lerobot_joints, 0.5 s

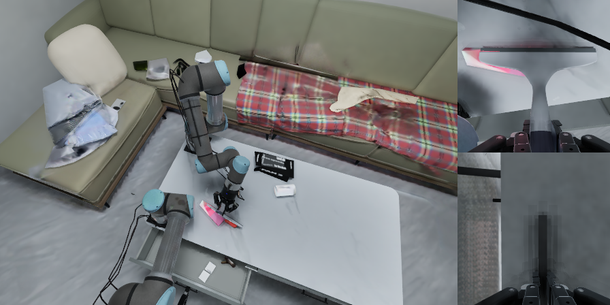R joints 14 -18 72 -56 -77 -89, 276 -574 57, 0 100 -3, 1 3 100, 11. L joints 37 -83 122 -154 -117 44, 337 -182 360, -13 -57 -81, 97 -23 0, 28. Camera 463 -425 1453, -16 46 -87, 94 33 0
{"right_j1.pos": 13.5, "right_j2.pos": -17.8, "right_j3.pos": 71.7, "right_j4.pos": -55.7, "right_j5.pos": -76.5, "right_j6.pos": -89.3, "right_grip.pos": 13, "left_j1.pos": 36.7, "left_j2.pos": -83.4, "left_j3.pos": 121.8, "left_j4.pos": -153.6, "left_j5.pos": -116.6, "left_j6.pos": 43.6, "left_grip.pos": 32}

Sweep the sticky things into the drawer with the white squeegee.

{"right_j1.pos": 13.5, "right_j2.pos": -17.8, "right_j3.pos": 71.7, "right_j4.pos": -55.7, "right_j5.pos": -76.5, "right_j6.pos": -89.3, "right_grip.pos": 0, "left_j1.pos": 30.7, "left_j2.pos": -82.6, "left_j3.pos": 122.6, "left_j4.pos": -161.7, "left_j5.pos": -108.1, "left_j6.pos": 26.9, "left_grip.pos": 0}
